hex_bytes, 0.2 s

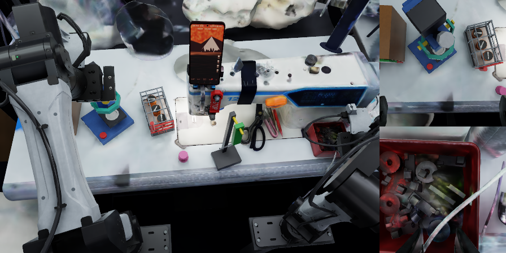R 436 766 352, -3 92 39, 100 0 8, 28. L -218 513 364, -3 88 47, 100 0 8, 98. Camera 826, 0 88 47, 100 0 0

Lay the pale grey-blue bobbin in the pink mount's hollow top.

8158288517DE8207F1B4E800800800800800800000
